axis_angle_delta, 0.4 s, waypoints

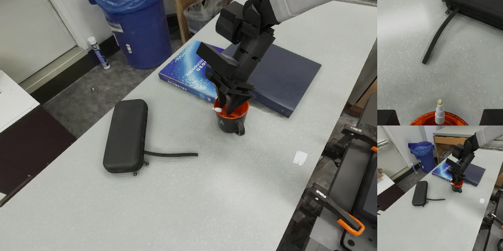R 404 1 79, 23 61 -76, 93 -37 -2, 28. Camera 221 309 518, 43 -39 -81, -79 -60 -13

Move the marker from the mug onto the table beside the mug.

position: -0.1 0.2 -1.1; rotation: -0.59 0.51 -0.63 1.3
